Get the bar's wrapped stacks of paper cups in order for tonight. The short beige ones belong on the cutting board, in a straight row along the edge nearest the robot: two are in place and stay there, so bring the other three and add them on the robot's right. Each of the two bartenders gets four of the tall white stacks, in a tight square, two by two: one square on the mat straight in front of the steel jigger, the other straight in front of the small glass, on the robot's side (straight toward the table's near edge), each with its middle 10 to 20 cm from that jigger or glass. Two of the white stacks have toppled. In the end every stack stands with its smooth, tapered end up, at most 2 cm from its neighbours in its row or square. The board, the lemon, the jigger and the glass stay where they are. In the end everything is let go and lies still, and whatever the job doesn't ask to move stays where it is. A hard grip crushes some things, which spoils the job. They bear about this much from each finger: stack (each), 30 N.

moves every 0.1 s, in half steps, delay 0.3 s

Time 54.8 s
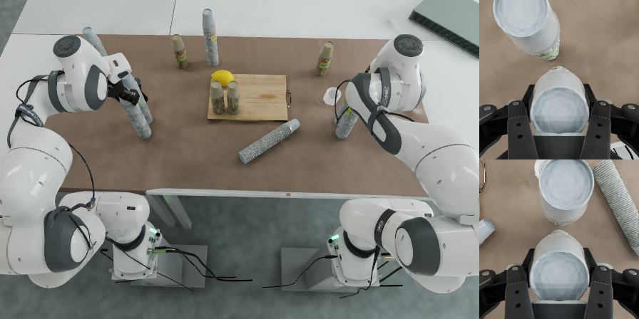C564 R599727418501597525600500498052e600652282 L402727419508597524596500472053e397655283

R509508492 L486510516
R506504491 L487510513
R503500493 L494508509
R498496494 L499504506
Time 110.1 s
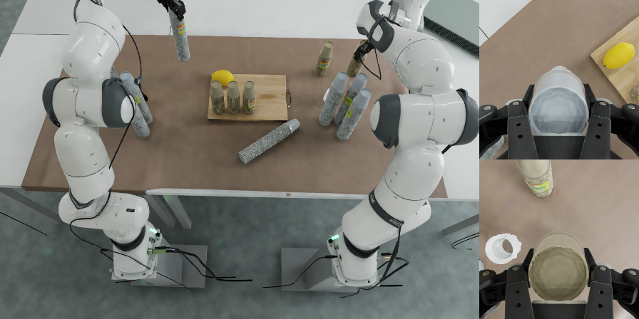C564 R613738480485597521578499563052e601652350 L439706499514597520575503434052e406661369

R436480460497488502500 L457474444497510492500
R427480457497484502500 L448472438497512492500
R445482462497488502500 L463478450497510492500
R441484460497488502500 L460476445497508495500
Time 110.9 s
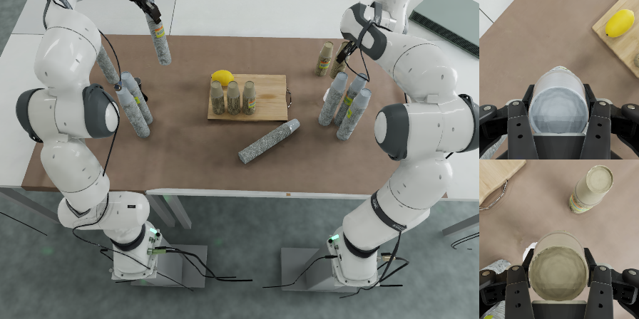C564 R594734473482597519568499573052e600649343 L422698487516597519569503427052e400653356

R441496460498492501500 L457476444497508492500
R431498459499492503500 L448474438497510492500
R448498467499494503500 L466478451498508494500
R446500468 L464478447500508493500
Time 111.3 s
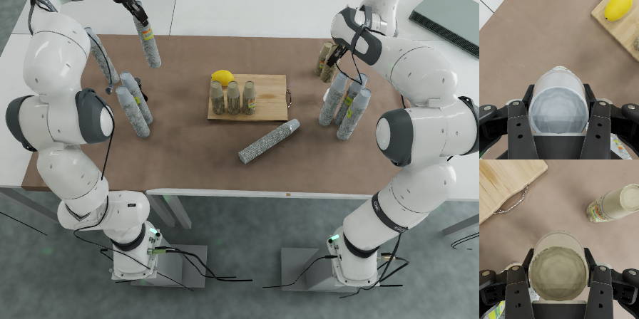C564 R584733469481597517563499577052e600648340 L413695480517597518566503425052e399650350

R443500468501496502500 L463480443500508493500
R431502463501494502500 L454480437499510491500
R447500470 L467484450497508492500
R444502469 L465486446499508491500
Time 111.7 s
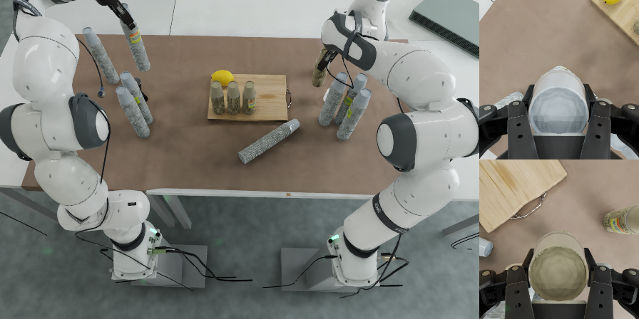C564 R575734465480597515560500580052e600647338 L403693474517597517563503423052e398648344

R443504470498498501500 L465488442500508493500
R433506467 L458490434500510493500
R449502473 L473490446500508493500
R447504473501498502500 L475500440499508491500
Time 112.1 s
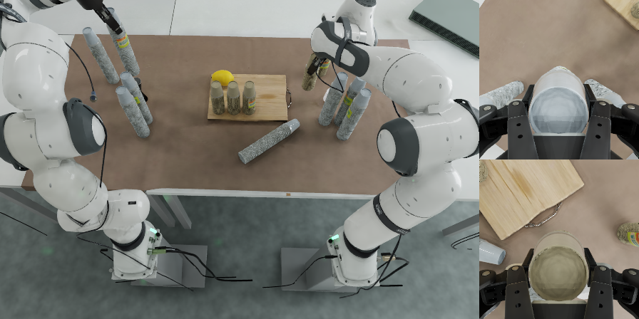C564 R565736461479597515557500582052e599647336 L394691466518597516561502421052e397647338

R444506472 L478510436499508491500
R433508467 L472520427499510491500
R427510464500498500500 L480536425500512493500
R424512463 L493550423502512492500
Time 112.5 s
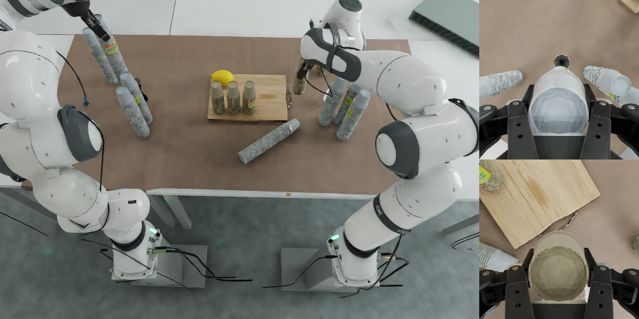C564 R555737458479597514555500583052e598647335 L386691459518597515558502419052e397646332

R425514465 L506560427503512493500
R427516468499500503500 L518570439505510492500
R429520472 L524574449506508494500
R432524475498500501500 L528578455506506494500
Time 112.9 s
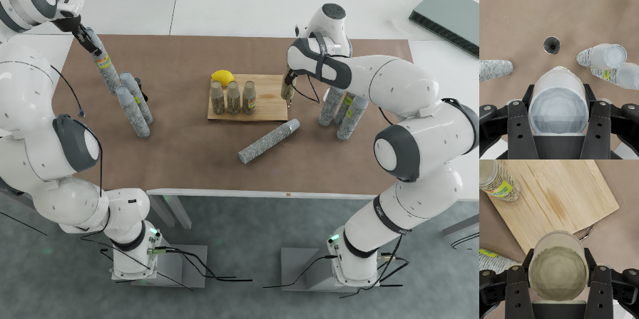C564 R543740453479597514554500584052e596647335 L380698448520597512553500415052e397645325

R435528480 L529578464506506494500
R441532486 L530570473506504494500
R451534494500502500500 L530558480506504494500
R471528502 L528532492506502494500
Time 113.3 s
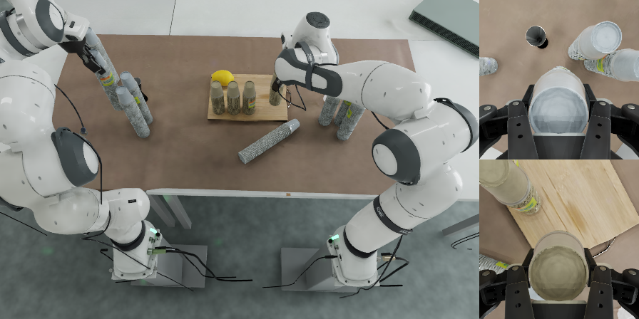C564 R532742447478597514552500585052e594647334 L381711440520597511550499413052e398645317

R480528506 L527520497506502494500
R485528507 L525514503506502494500
R485528507 L525512505506502494500
R485528507 L525512505506500494500
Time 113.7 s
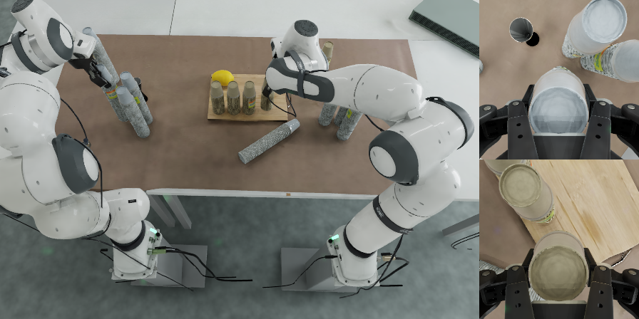C564 R525745444477596514552500586052e593647335 L382722436521597510548499412052e399646314

R487524509 L526504507507500496500
R490522511 L524502508507500496500
R493522512 L524498508506502494500
R496524512 L523500509506502494500
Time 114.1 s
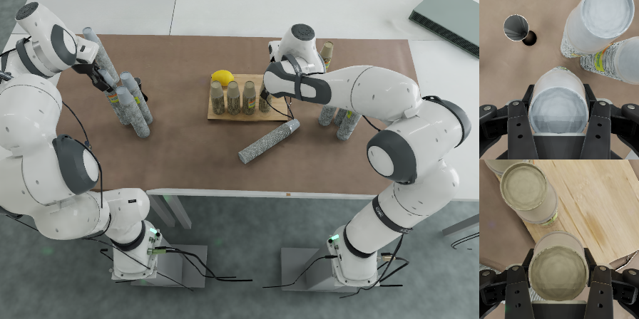C564 R523748444477596514552500586052e592647335 L382726436521597510548499412052e399646314

R497526509 L523500509506500494500
R497526509 L521500510506500494500
R497520509 L521494510506500494500
R495514510 L521488510504500495500
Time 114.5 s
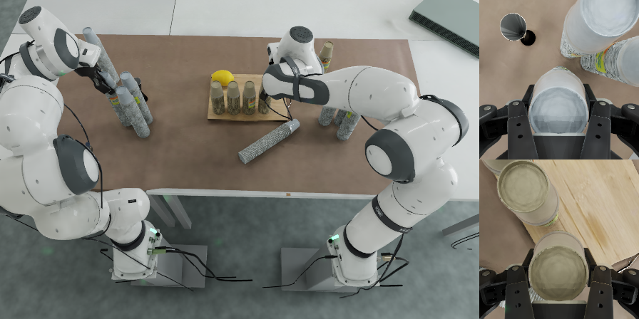C564 R522750444478596514552499586052e591647336 L382729435521597510548499412052e399646314

R495510510 L521488510504500495500
R495508510 L521488510504500495500
R495508510 L521488510504500495500
R495506510 L518488510504500495500
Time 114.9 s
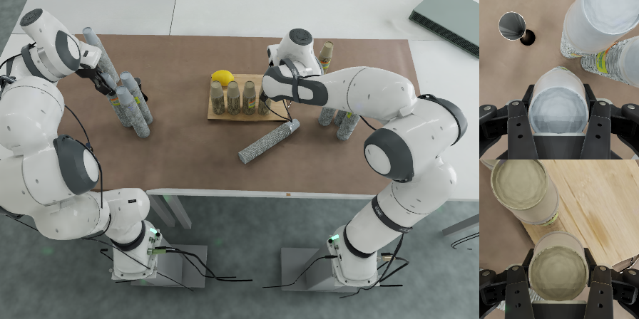C564 R523752443478596514552499586052e591648337 L382730435521597511548499412053e399646314

R495502510 L512490507
R494498509 L505490504
R495496508 L501492502
R497496502 L499496503
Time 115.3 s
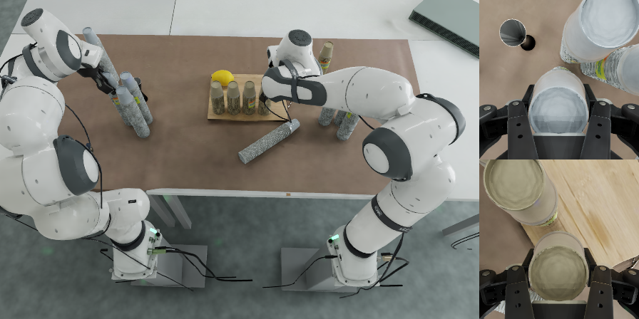C564 R523753444478597514553499585052e590648337 L385730436523597512548499412053e399646313

hold
R500498496
R500500496
R500500496
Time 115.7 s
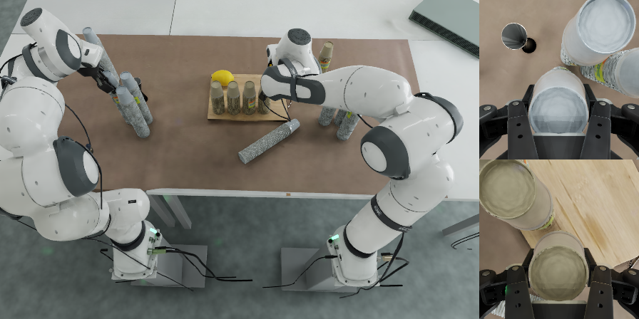C564 R522753445478596515553499585052e589648338 L385729436524596513548500412053e399646313

R501500494
hold
hold
hold
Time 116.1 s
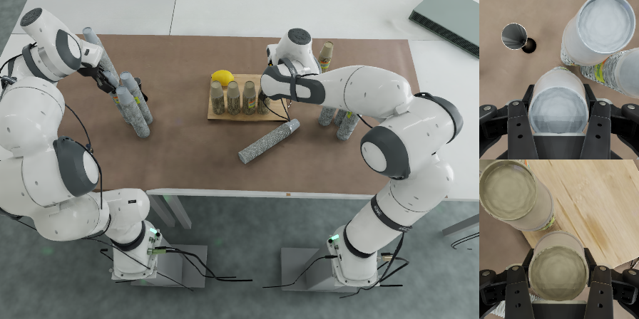C564 R522753445478596514553500585052e589648338 L385729436524596513548500412053e399646313

hold
R502498499500498500512 L498500501500500500511
R502498499500496500512 L498500501500500500511
R505474497500496500512 L496482500500500500511
R510452493 L491466497
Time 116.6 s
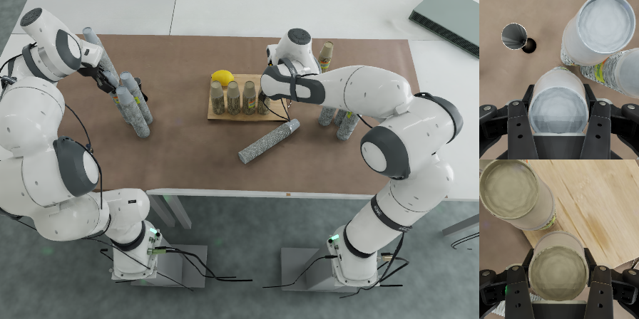C564 R522753445478597514553500585052e589648338 L385729436524596513548500412053e399646313

R522426493 L488450493
R535408492 L485438488
R558412505502500499500 L480434491497498502500
R576424518502502499500 L477434494497494502500
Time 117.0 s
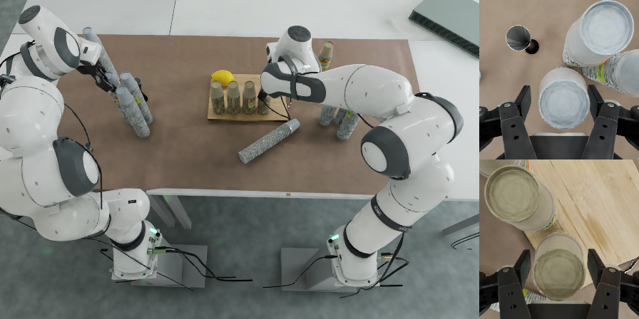C564 R522751445478597513553501585064e590648338 L385726437524596514548501412063e399646313

R584442527503504498500 L473440496495492503500
R588464541503506498520 L466450510495486503500
R586478549502508496520 L458460527493480504500
R582488554502510496519 L454470539493478504500
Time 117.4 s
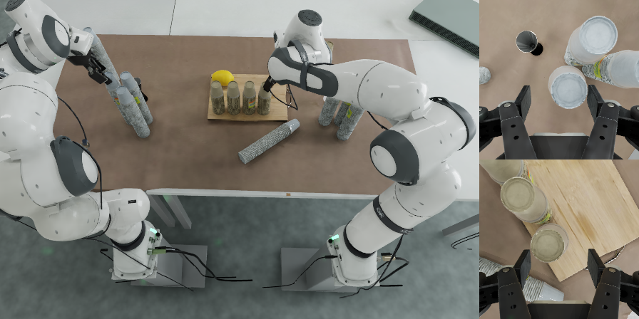C564 R527738447476596513554502584064e594647334 L383716438525596515547501412063e399646313

R580494561501510497507 L449484554492476503520
R577502567501510497500 L449496564491476501520
R575508573500512496500 L448504567491476501519
R573512577500512496500 L450508573493476500506
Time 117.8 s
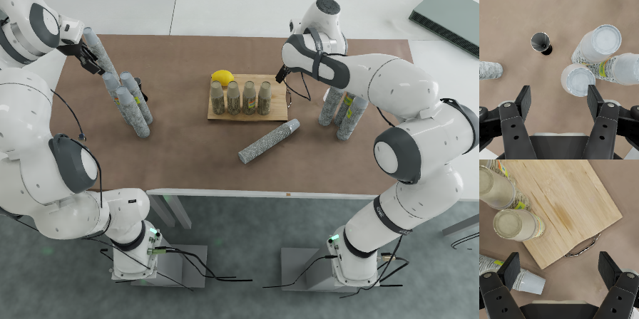C564 R539733454477596515558501581083e596646334 L380707442524595518553503415064e398646315

R573514577499510498500 L451510575493476500500
R573514577499508498500 L453510575494476499500
R577514574499508498500 L453510578496474498500
R578514573499508498500 L454510580498474497500
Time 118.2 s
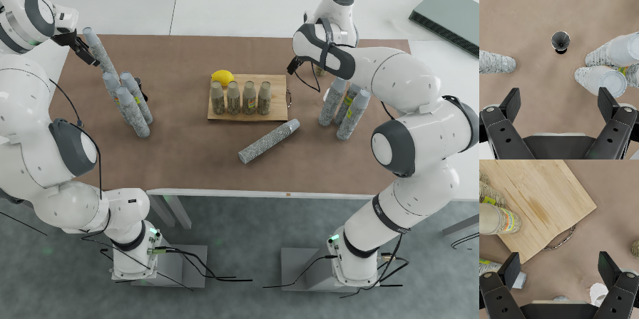C564 R551733463479596517563500577083e596647338 L374706450523595519560502420083e396645324

R577512572499508498500 L453512578499474498500
R579512571499506498500 L453512578497474499500
R582512571499506498500 L453514578496474500500
R582512568 L453512578494472502500
